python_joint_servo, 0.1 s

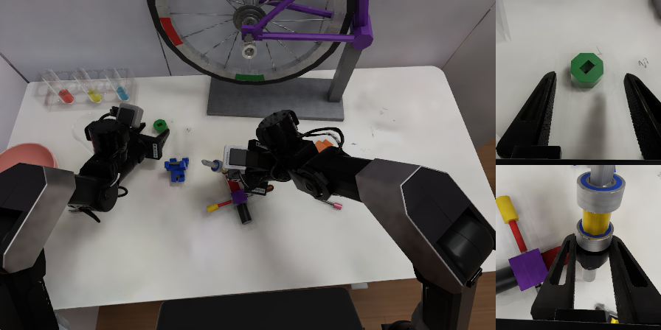R joints 37 120 -74 -2 22 -43, 359 11 81, 27 70 -66, 96 -14 24, 26. L joints -13 124 -53 -45 -4 4, 499 200 44, 82 -29 -49, -33 -94 0, 61. Camera 87 -3 696, 42 -3 -91, -7 -100 0
right.servo_j([0.638, 2.098, -1.291, -0.034, 0.383, -0.746])
right.gripper.move(0.026)
left.servo_j([-0.230, 2.173, -0.921, -0.784, -0.078, 0.062])
left.gripper.move(0.061)

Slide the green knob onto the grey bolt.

right.gripper.move(0.000)
left.servo_j([-0.231, 2.217, -0.948, -0.799, -0.077, 0.060])
left.gripper.move(0.052)
